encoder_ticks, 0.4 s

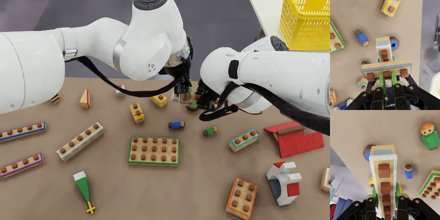R joints 15 14 9 -119 45 154 77, 602 -105 98, 25 49 -84, -97 7 -24, 32. L joints -30 23 -10 -92 0 135 -122, 582 -74 179, 21 -27 -94, 97 -7 24, 13. Camera 12 -32 778, 62 3 -78, 4 -100 0
2219,2210,2146,691,2562,3796,2922,32,1705,2307,1936,1004,2054,3584,662,13

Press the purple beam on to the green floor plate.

2219,2210,2146,690,2562,3796,2922,0,1716,2244,1920,903,2014,3613,678,0
